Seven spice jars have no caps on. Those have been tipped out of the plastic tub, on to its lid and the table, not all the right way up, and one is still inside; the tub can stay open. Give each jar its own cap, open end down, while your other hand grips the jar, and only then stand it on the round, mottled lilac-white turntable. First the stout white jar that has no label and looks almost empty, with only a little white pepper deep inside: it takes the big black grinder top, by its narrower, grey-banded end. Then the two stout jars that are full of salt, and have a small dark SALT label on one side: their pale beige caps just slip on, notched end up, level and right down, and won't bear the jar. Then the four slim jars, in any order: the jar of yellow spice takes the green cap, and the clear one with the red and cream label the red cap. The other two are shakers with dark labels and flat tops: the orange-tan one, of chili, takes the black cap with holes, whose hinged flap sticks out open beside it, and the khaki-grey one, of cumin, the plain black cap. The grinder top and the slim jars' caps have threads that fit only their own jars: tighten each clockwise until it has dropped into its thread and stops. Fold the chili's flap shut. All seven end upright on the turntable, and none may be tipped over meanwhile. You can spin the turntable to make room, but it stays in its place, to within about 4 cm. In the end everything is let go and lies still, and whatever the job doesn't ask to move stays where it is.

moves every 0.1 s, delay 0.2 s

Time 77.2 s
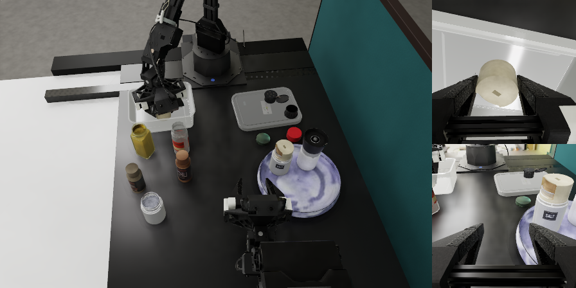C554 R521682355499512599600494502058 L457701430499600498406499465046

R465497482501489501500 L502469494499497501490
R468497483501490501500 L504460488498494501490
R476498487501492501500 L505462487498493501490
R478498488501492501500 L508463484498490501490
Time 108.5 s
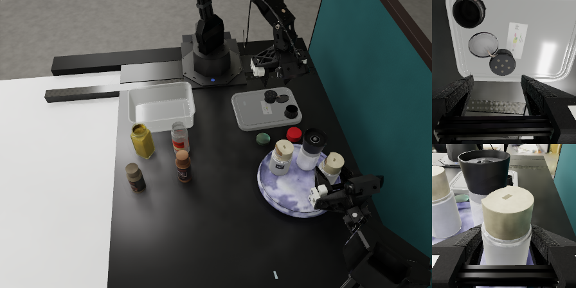C554 R570689370477510597597495523048 L543684444502600496402501481058

R498505500 L498505502
R499505500 L499503501
R499505499
R498505499
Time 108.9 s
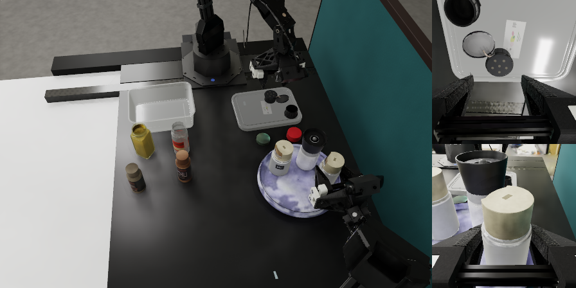C554 R570689370478509597597495523048 L543686445499600497402499480058

R498505499
R498504499
R498504499
R498504499
R498504499499500501514 L499504500
R499504499499500501511 L500507500500501500500
R499503499499500500509 L500516499500502500500
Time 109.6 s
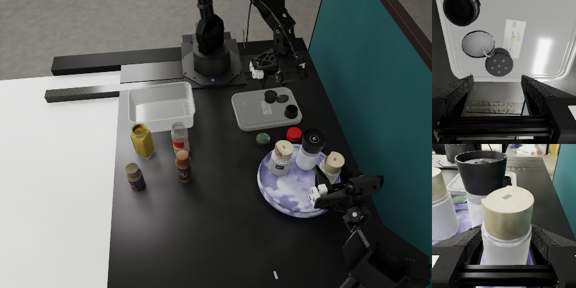C554 R570689370478509597597495523049 L542687445499600498402498480058

R500496499 L499523499500503500500
R501492497 L499524499
R502488494 L499522500
R505483486 L499515499
